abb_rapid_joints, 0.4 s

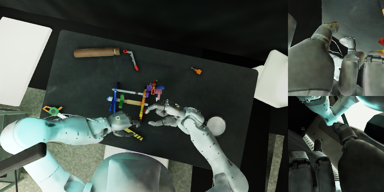R joints 39 -49 37 102 -64 10 37, 334 -17 293, -46 88 6, -88 -45 -16, 37, tips -52 -73 200, -48 -118 200, -27 -79 96, -7 -82 91, 12 -87 82. L joints 124 -39 -72 128 -71 -40 0, 253 42 138, -25 -49 -83, 89 -45 -1, 31, tips -52 74 195, -50 115 195, -26 78 96, -7 82 92, 11 86 82. Camera 381 10 1287, 4 1 -100, 16 -99 0
T_ROB_R: MoveAbsJ [39.0,-48.9,36.7,101.5,-63.9,10.2,36.6], vmax, fine, tool0;
T_ROB_R: g_MoveTo 36.9;
T_ROB_R: Set_thumb [-51.6,-73.1,199.7];
T_ROB_R: Set_index [-48.0,-118.3,199.7];
T_ROB_R: Set_middle [-27.1,-78.7,95.9];
T_ROB_R: Set_ring [-6.7,-81.7,91.3];
T_ROB_R: Set_little [12.3,-87.0,82.1];
T_ROB_L: MoveAbsJ [123.7,-39.4,-71.5,127.6,-70.9,-39.9,0.0], vmax, fine, tool0;
T_ROB_L: g_MoveTo 31.5;
T_ROB_L: Set_thumb [-51.6,74.2,195.0];
T_ROB_L: Set_index [-50.4,114.6,194.9];
T_ROB_L: Set_middle [-26.4,78.4,96.4];
T_ROB_L: Set_ring [-7.0,81.7,91.6];
T_ROB_L: Set_little [11.3,86.2,82.2];

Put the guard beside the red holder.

T_ROB_R: MoveAbsJ [36.9,-47.8,39.7,101.5,-65.4,11.8,35.9], vmax, fine, tool0;
T_ROB_R: g_MoveTo 39.4;
T_ROB_R: Set_thumb [-51.4,-73.5,199.6];
T_ROB_R: Set_index [-47.7,-117.5,199.5];
T_ROB_R: Set_middle [-27.1,-78.7,96.0];
T_ROB_R: Set_ring [-6.6,-81.6,91.4];
T_ROB_L: MoveAbsJ [118.8,-39.8,-71.5,126.4,-76.7,-42.1,-3.9], vmax, fine, tool0;
T_ROB_L: g_MoveTo 34.2;
T_ROB_L: Set_thumb [-51.4,74.6,194.9];
T_ROB_L: Set_index [-50.2,113.9,194.8];
T_ROB_L: Set_middle [-26.3,78.3,96.5];
T_ROB_L: Set_ring [-7.0,81.6,91.8];
